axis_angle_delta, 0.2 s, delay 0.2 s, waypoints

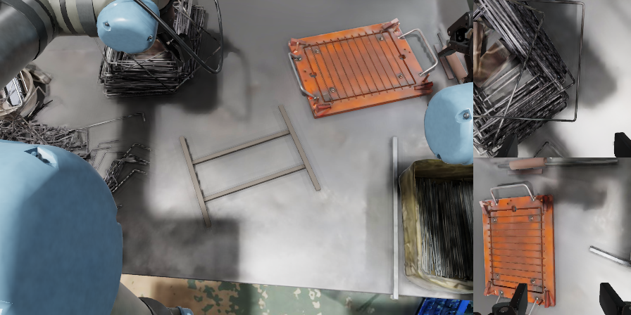R 480 -320 265, 38 3 -93, -89 -27 -37, 70. L 573 216 179, 15 8 -99, -51 -85 -15, 88. Camera 64 -12 775, 41 8 -91, 9 -99 -4

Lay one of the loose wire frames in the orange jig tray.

right position: 0.1 0.0 0.1; rotation: 0.10 0.94 0.33 0.7; gripper: 7.0
left position: 1.2 -3.5 -4.2; rotation: 0.47 0.31 -0.82 5.3
